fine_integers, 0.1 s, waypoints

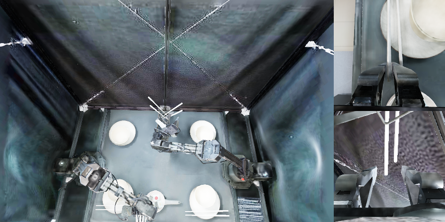R 284 -59 209, 84 -53 -4, 48 72 51, 39. L -228 155 51, 1 49 -87, 100 -1 1, 4. Camera -206 5 1248, 45 -1 -89, 2 -100 2
28422,-5949,20862,8375,13717,-255,3942,-22753,15467,5135,-19456,-19353,-5113,410

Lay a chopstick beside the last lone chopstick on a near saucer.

29413,-6651,20818,8439,13732,-280,4017,-22551,15769,4445,-19307,-19484,-5087,0
